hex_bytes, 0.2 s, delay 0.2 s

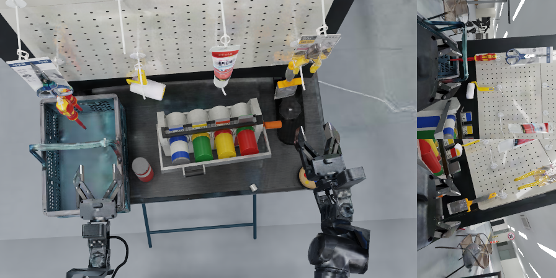R 248 1365 340, -22 1 98, 94 27 21, 66. L -261 1354 244, -4 -10 99, 100 7 5, 69. Camera 1603, 0 97 22, 100 0 0

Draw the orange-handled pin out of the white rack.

7CD7E77E77C37B292D9FF85C92D75277C80490666C
